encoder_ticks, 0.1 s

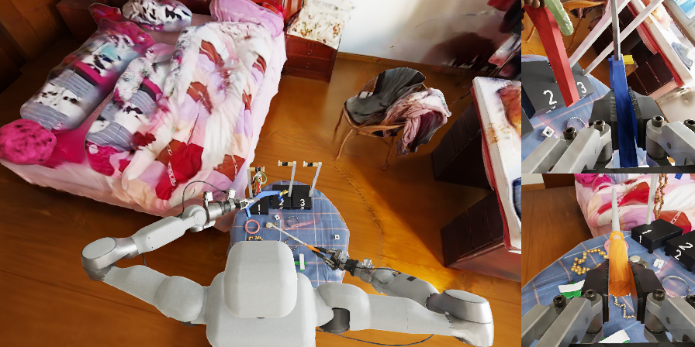R joints -33 -13 -61 115 57 46 -26, 267 -230 228, 49 82 -31, 86 -52 -2, 18. L joints -19 -22 75 -115 -118 7 10, 474 34 314, 43 -84 -34, -49 -53 69, 10. Camera -100 -13 1442, 53 2 -84, 2 -100 -1
1677,1900,1355,3351,2695,2566,1750,18,1829,1801,2904,737,706,2125,2163,10

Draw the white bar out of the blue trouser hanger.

1812,1876,1176,3391,2641,2578,1828,0,1834,1811,2881,654,741,2046,2026,0
